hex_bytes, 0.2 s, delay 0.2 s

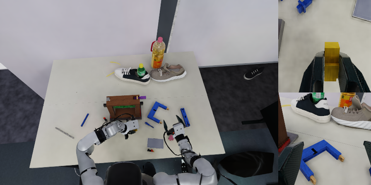R 182 873 296, -31 14 94, 94 -12 33, 73. L -24 973 258, 56 82 10, 19 -1 -98, 14. Camera 1035, 0 88 47, 100 -1 0

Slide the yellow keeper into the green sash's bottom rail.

83270E81786D8BA72D1748627E46DF7CB8B5750FFF
